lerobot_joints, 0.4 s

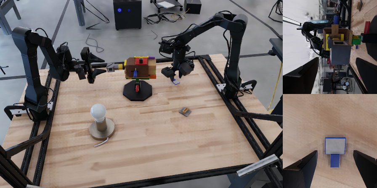R joints -35 102 59 -48 -1 -151, 171 -229 28, -1 0 -100, -42 91 0, 53. L joints 56 104 20 89 67 86, 162 160 159, -20 -98 3, 0 -3 -100, 55. Camera -659 95 726, 72 -11 -69, -15 -99 0
{"right_j1.pos": -35.2, "right_j2.pos": 101.7, "right_j3.pos": 58.7, "right_j4.pos": -48.1, "right_j5.pos": -0.7, "right_j6.pos": -151.1, "right_grip.pos": 67, "left_j1.pos": 56.2, "left_j2.pos": 103.6, "left_j3.pos": 20.2, "left_j4.pos": 88.7, "left_j5.pos": 67.4, "left_j6.pos": 85.7, "left_grip.pos": 69}

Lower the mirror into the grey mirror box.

{"right_j1.pos": -35.2, "right_j2.pos": 102.9, "right_j3.pos": 57.9, "right_j4.pos": -46.1, "right_j5.pos": -0.8, "right_j6.pos": -150.8, "right_grip.pos": 67, "left_j1.pos": 56.2, "left_j2.pos": 103.6, "left_j3.pos": 20.2, "left_j4.pos": 88.7, "left_j5.pos": 67.4, "left_j6.pos": 85.7, "left_grip.pos": 70}
